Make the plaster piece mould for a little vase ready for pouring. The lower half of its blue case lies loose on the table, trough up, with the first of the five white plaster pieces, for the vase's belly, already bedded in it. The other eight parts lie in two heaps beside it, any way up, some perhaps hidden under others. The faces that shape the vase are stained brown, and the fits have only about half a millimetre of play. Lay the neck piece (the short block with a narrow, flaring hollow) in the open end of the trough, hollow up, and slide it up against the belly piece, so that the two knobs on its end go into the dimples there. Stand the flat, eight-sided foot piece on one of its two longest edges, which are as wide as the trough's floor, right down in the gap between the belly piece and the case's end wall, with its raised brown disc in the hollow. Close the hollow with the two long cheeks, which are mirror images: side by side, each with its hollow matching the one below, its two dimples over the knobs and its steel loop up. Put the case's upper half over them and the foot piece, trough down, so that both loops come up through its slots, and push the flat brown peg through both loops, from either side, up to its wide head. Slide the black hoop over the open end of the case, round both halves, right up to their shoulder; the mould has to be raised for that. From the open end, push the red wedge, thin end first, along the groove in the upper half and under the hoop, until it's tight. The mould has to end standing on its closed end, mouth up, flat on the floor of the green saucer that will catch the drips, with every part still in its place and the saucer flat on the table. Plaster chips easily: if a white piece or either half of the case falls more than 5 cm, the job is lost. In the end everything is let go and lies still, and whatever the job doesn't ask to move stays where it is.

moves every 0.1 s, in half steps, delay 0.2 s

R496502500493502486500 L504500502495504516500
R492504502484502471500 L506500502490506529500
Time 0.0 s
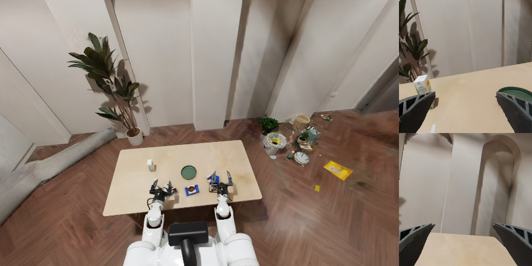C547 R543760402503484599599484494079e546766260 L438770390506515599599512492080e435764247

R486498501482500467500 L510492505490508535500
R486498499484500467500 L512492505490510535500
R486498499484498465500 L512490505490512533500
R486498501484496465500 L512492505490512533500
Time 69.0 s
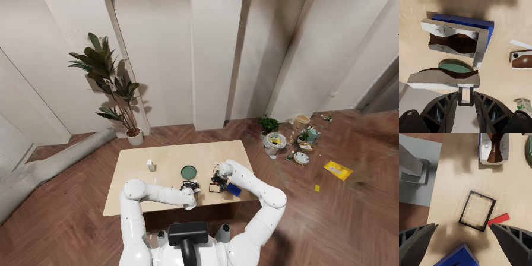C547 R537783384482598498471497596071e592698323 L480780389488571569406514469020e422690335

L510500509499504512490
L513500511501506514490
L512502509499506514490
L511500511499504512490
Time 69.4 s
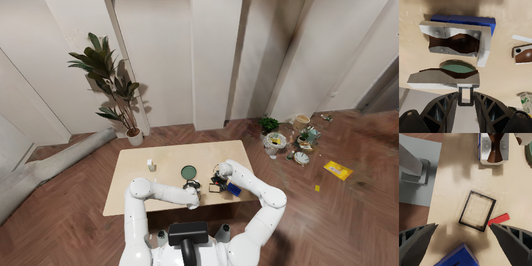C547 R537783384482598498471497596071e592698323 L482781390485571569404507472020e428689336

L510498509501502510490
L504498506
L500498504
L498498504
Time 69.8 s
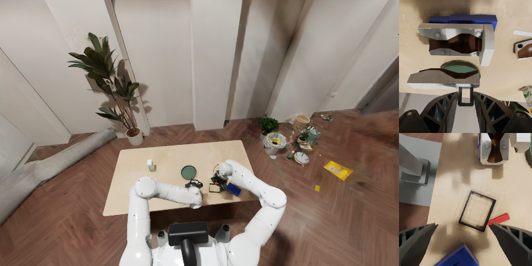C547 R537783384482598498471497596071e592698323 L484781391482570569403501474020e432689337

L498498504
L498498504
hold
hold
hold
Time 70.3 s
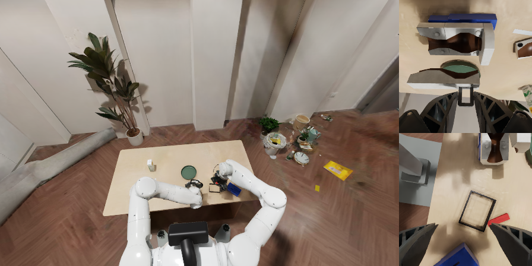C547 R537783384482598498471497596071e592698323 L484781391482569570403501474020e433689337

hold
L500506500498500500490
L498512502
L498514500
L496516498496500500490
L498518498
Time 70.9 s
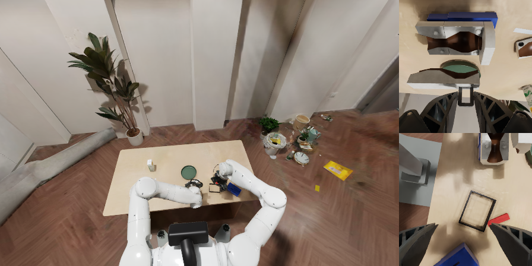C547 R537783384482598498471497596071e592698323 L483782392481570569404500474020e433690337

L496516498
L498516496
L500516494
L500516494
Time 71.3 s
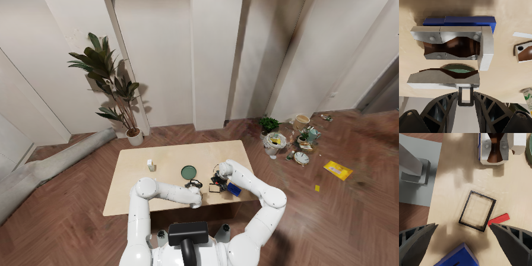C547 R537783384482598498471497596071e592698323 L483785392481571568403500474020e433691337

L500516494
L500516496
L500514496
L500514496
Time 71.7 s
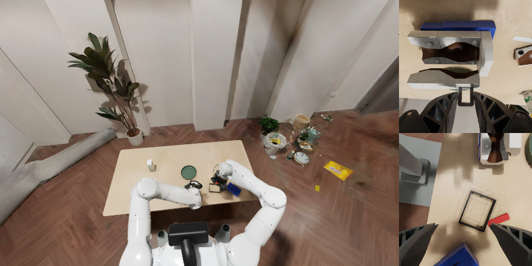C547 R537783384482598498471497596071e592698323 L483787391481571568403500474020e433693337

L500516498
L500516498
L500514498
L502512498
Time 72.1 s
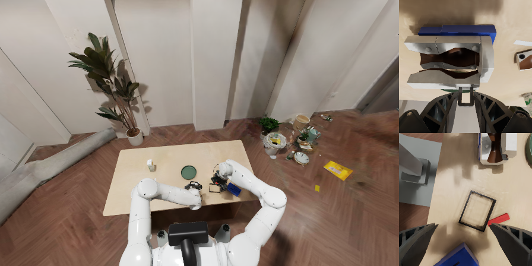C547 R537783384482598498471497596071e592698323 L482790391482571568403500474020e433694337

L502512496
L500510496
L500510494
L500508494
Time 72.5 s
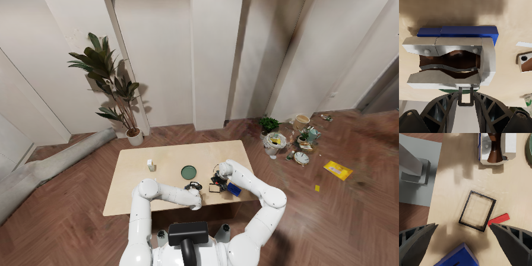C547 R537783384482598498471497596071e592698323 L483790392482570569404500474020e434695338

L500508494
L500508494
L500508494
L500508494
L500508494
L500506496
L500502498
L500500498496500498490
L498498500
L500498496
L502500492
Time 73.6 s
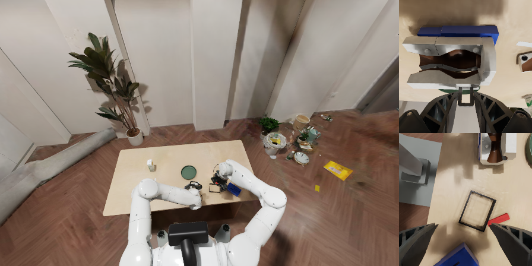C547 R537783384482598498471497596071e592698323 L482790392482571568403500474020e433695337

L503502490
L502502492
L502504494
L502506496
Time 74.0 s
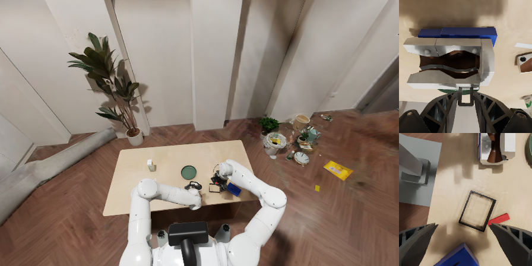C547 R537783384482598498471497596071e592698323 L483790391482571568404501474020e433695337

L500510496
L500510498
L500508498
L500506498
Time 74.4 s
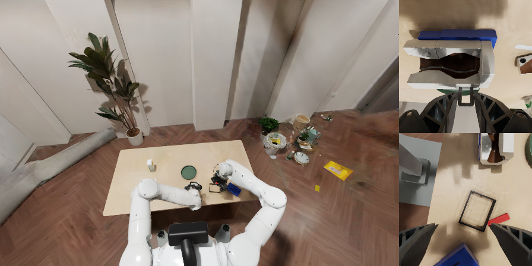C547 R537783384482598498471497596071e592698323 L483791391482571568403501474020e433695337

hold
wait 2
L500502498498500500514
L500502498498500500512
L500502498500500500509
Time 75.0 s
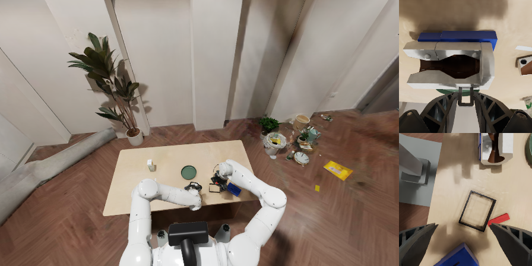C547 R537783384482598498471497596071e592698323 L483791391482571568403501474021e433695337

hold
hold
hold
L503480480
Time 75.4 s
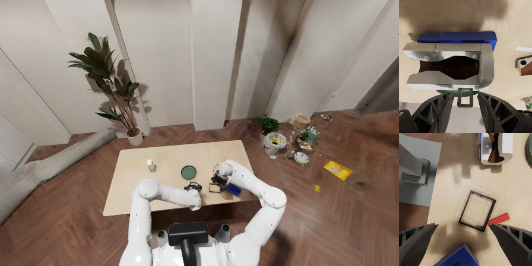C547 R537783384482598498471497596071e592698323 L483791390482571568404501474030e432694337

L506458462498500500500
L485460475485494489500
L460474496475488481500
L439492514473484480500
L441504519471484480500
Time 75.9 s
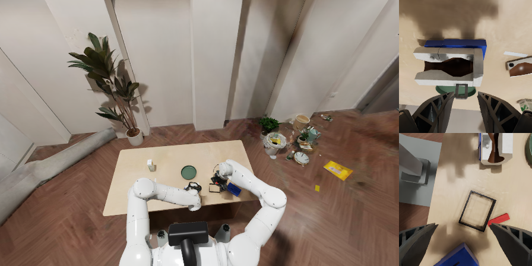C547 R537783384482598498471497596071e592698323 L479786385484579559405503470030e426692335

L436516524471480480500
L438522524471480482500
L437526520471480484500
L437526522471480484500
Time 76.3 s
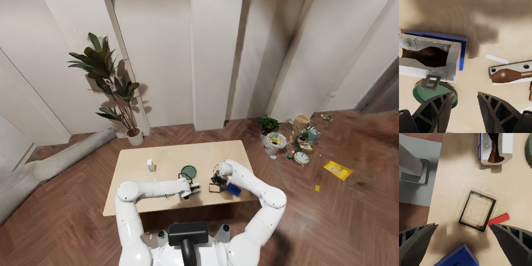C547 R537783384482598498471497596071e592698323 L467790388490592538410508458030e412692331

L461516516483486491500
L465514516486488495500
L467518510480488493500
L459518516480486493500
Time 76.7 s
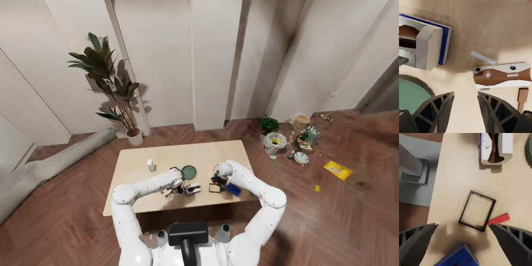C547 R537783384482598498471497596071e592698323 L459794391495597522415507448030e408696329

L475510511490492495500
L482508507492494498500
L482508505490494497500
L479508509490492497500
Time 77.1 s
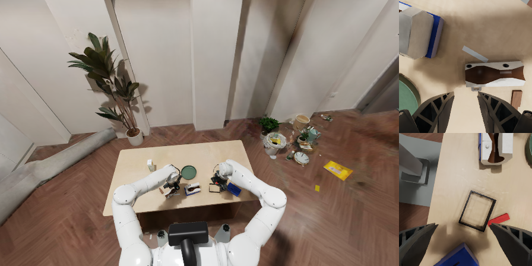C547 R537783384482598498471497596071e592698323 L453797392497599511418504443030e409698330

L484506507492494498500e502518500
L486506505494496498500e502516500
L488506503494496498500
L486506505492494498500
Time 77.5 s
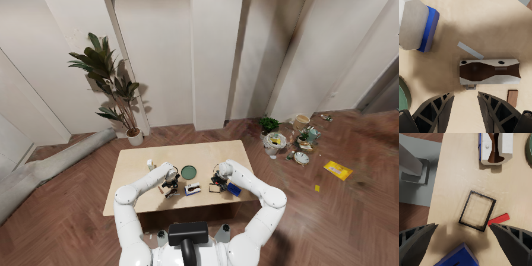C547 R537783384482598498471497596071e592698323 L450798393499600505420502439030e410700330

L488506505492494498500
L492504504
hold
hold
